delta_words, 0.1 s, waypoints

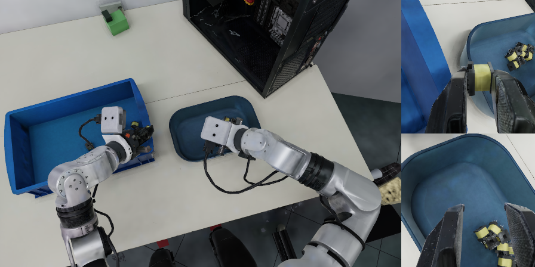R 24 635 255, -61 67 43, 29 -32 90, 27. L -129 622 252, 44 59 68, 87 -47 -16, 16. Camera 761, 0 93 37, 100 0 0

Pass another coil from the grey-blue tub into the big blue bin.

R right 40 down 40 away 20 tipnear 18 cw 33 open 1 L left 100 down 40 away 50 tipaway 1 ccw 20 tipleft 22 close 16
